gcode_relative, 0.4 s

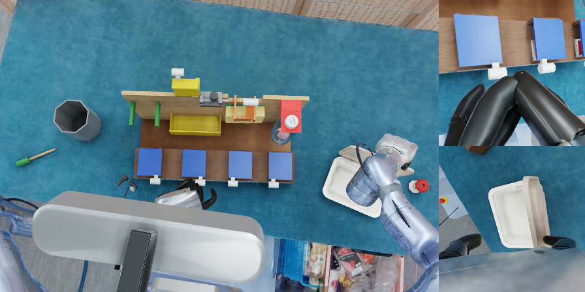R 403 -412 166, -30 17 -94, 83 -44 -34, 83, tips -22 77 135, -34 142 146, -35 76 91, -47 74 74, -60 69 60. L 276 23 145, 40 -30 -86, 1 -94 34, 60, tips 12 86 131, 30 131 150, 31 83 91, 43 85 73, 56 79 58. Camera 228 -37 1107, 17 3 -98, 16 -99 0

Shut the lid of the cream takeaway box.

T1 G91 G1 X-63.9 Y15.7 Z-16.1 A0.0 B0.0 C0.0 S88.7
T2 G91 G1 X0.0 Y0.0 Z0.0 A0.0 B0.0 C0.0 S64.2
